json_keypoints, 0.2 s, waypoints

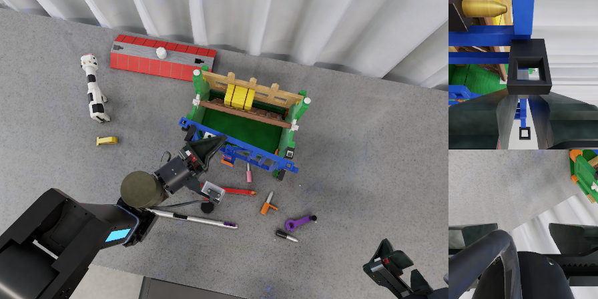R 290 -314 257, 65 -13 -75, 50 81 29, 77. L 454 13 181, 74 -67 0, 0 0 100, 10. Camera 311 -16 768, 21 3 -98, 18 -98 1
{"right": {"points": [212.1, -298.8, 346.9, 265.2, -353.6, 242.3, 314.1, -274.5, 270.9]}, "left": {"points": [364.9, 93.9, 180.7, 453.5, 13.0, 196.0, 453.5, 12.8, 166.2]}}

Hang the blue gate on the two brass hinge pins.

{"right": {"points": [212.1, -298.8, 346.9, 264.8, -354.0, 242.1, 314.3, -274.2, 270.9]}, "left": {"points": [364.8, 93.8, 170.2, 453.5, 13.0, 180.1, 453.4, 12.9, 160.1]}}
